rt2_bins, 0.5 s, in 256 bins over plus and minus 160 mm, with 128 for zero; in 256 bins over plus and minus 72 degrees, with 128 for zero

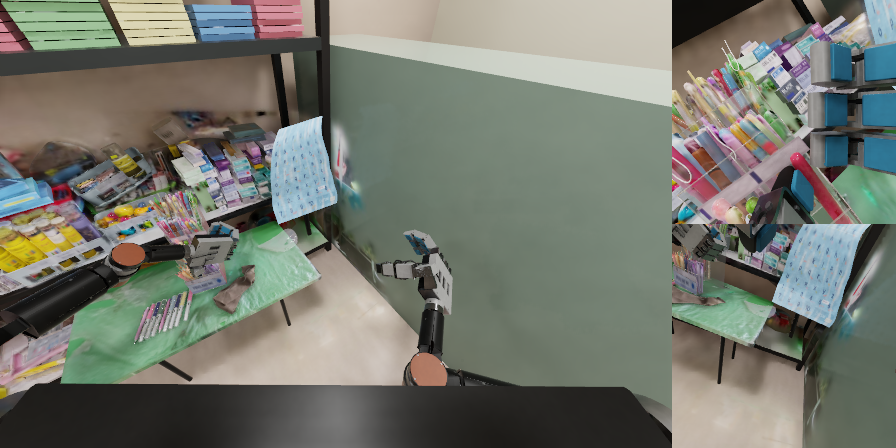R 532 -169 320, 40 72 -57, -63 66 40, 140, tips -102 -33 150, -162 -198 129, -134 -218 126, -104 -235 124. L 713 487 223, 76 64 4, 64 -76 -11, 6, tips -99 74 130, -83 90 117, -55 99 108, -29 112 98. Base. Camera 127 -2 856, 73 0 -69, 0 -100 1

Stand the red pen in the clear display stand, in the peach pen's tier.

0 128 128 128 128 128 128 1 128 128 128 128 128 128 128 128 128 128 128 128 128 128 124 128 128 128 247 128 128 128 128 128 128 128 128 128 128 128 128 128 128 128
